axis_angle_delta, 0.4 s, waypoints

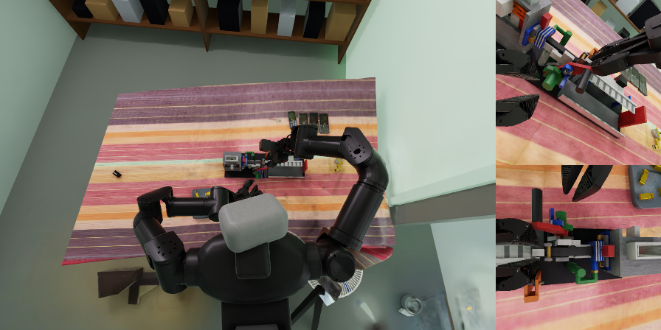R 443 -105 111, 3 37 -93, 100 -8 0, 19. L 334 -28 92, 63 -39 -67, -76 -50 -42, 22. Camera 66 0 1286, 30 0 -96, -5 -100 -2

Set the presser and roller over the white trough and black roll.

right position: -0.1 -0.2 0.4; gripper: 2.2
left position: 0.0 0.0 0.0; rotation: -0.34 -0.48 -0.81 0.1; gripper: 2.2
